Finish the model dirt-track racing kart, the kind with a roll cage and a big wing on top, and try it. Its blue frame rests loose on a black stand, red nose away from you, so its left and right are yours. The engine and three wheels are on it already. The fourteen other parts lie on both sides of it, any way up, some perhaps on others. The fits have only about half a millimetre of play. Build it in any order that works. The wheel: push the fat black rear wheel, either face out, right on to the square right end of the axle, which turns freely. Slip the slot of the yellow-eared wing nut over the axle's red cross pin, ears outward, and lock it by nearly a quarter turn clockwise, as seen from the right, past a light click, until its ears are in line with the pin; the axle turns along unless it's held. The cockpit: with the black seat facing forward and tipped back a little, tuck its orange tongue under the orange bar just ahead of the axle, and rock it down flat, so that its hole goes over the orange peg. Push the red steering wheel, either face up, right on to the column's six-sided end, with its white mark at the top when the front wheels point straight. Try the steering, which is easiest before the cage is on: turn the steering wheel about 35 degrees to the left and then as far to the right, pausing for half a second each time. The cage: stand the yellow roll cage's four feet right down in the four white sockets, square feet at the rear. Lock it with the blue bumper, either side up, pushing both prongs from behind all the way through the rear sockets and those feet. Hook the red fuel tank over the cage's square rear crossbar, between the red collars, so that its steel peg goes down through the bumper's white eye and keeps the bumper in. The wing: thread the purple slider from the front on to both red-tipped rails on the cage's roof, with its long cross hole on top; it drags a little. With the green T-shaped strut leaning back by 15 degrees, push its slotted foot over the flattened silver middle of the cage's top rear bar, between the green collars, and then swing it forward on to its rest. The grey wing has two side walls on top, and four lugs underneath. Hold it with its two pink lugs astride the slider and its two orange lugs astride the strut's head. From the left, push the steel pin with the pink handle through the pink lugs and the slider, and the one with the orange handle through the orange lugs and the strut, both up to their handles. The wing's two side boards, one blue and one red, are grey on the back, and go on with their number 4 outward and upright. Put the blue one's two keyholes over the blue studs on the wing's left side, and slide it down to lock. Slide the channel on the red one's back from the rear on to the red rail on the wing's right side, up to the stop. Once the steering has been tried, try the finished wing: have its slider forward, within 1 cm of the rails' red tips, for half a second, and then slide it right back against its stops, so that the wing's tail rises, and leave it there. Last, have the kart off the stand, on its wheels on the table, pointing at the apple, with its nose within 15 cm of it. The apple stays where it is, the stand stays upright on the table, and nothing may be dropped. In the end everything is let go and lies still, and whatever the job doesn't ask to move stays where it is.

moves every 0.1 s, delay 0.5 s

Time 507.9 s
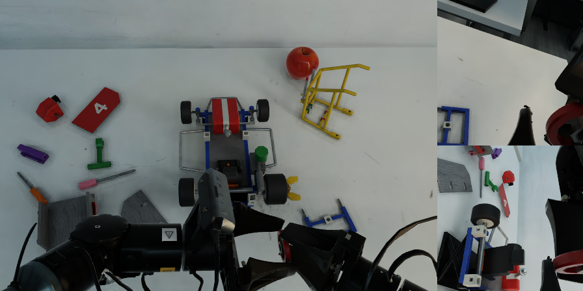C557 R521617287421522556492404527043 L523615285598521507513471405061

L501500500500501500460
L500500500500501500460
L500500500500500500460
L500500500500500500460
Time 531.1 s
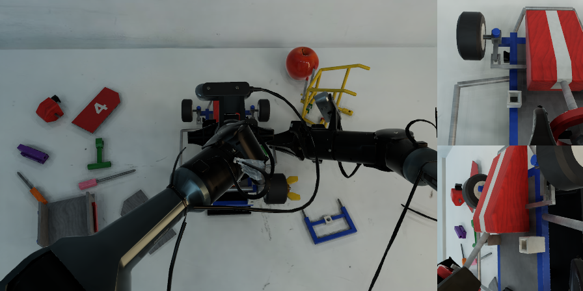C557 R525655351418546535549587502006 L503641349497576565600501504043

R504501506498504500500 L503499498
R505501507498505500500 L504498497
R504500507498505500500 L503498498
R503500506499504500500 L502498499
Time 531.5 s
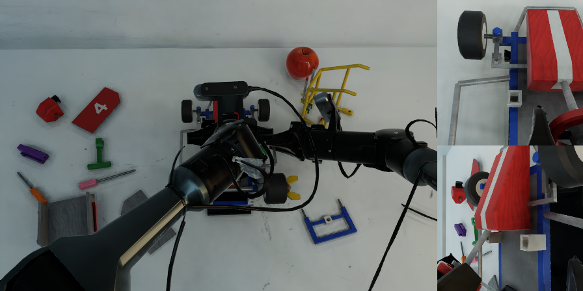C557 R525655350417545533549587505015 L503641349497576564600499506049

R502499504 L502498499
R501498503 L502499498
R501498502 L501500498
R500498501
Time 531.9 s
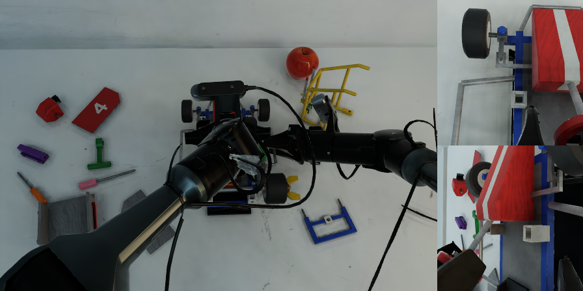C557 R524655349417545532549587505021 L502641349497577564600498507053

hold
hold
hold
R509495497 L500494495
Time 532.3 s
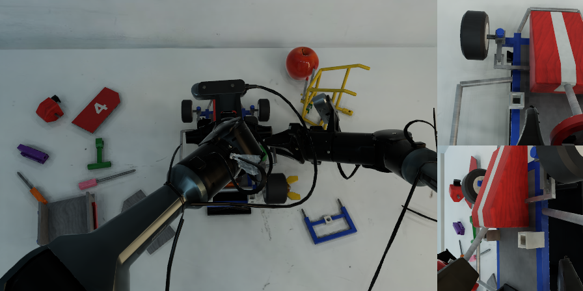C557 R525656350418546534550587503021 L503641349497577564600498507053

R517492493 L501488490
R520476482498497499500 L498476482502500500500
R518461473496494497500 L495465476505501500500
R507453465492490492500 L485458478511502499500
R498454461489488488500 L477456484516504498500
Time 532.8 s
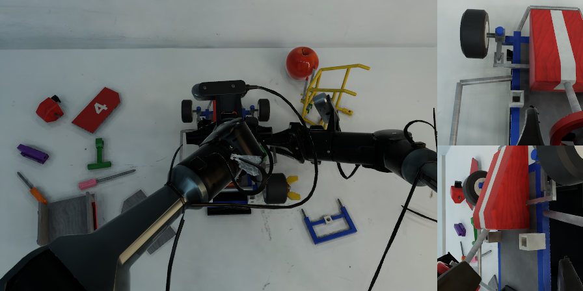C557 R525656351418546534549587502021 L503641349497577564600498507053

R498468470489490483500 L475458488518507496500
R501479479491492479500 L476459488518510495500
R502491487494495484500 L484470492513508496500
R507496495496498483500 L482472490511509496500
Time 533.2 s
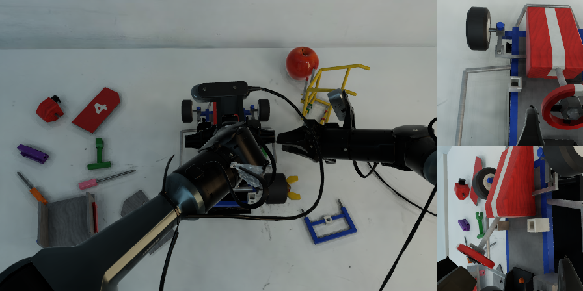C557 R530645345418549530552586501021 L502632342497575566600498506053

R511497501497500480500 L479472486511511495500
R510497503498500484500 L483478489509509496500
R513499507499503483500 L483476486510510496505
R515501511500504481500 L481475482511512495505
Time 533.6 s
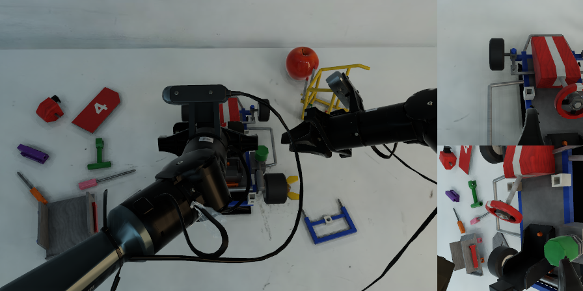C557 R530636338425564519564577498021 L495621337505563577600495498053

R513503510500504484500 L484480485509510496500
R515503513501506483500 L484478482510510496509
R517503517502507482500 L482477477511511496508
R515503515502506485500 L485482481509509497500
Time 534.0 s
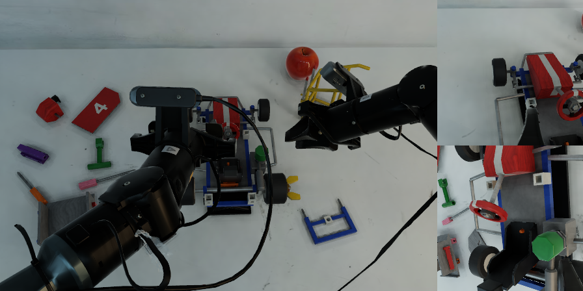C557 R532634339437576517577564496021 L490613333515555582599491487054

R517502517503508484500 L485480479510510496508
R518502519504510483500 L484479474512511496508
R516501516503508486500 L487484478510509497500
R518501518504510486500 L489483475511508497508
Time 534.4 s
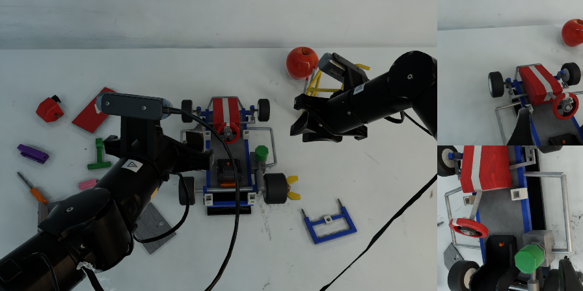C557 R535633343452585520586550492021 L484606327527545585596489476064

R519502520505511484500 L487482471513508497508
R517502516504510487500 L489487477511506498500
R518503517505511486500 L490485475515506498508
R520504518506513485500 L488483471517506497508
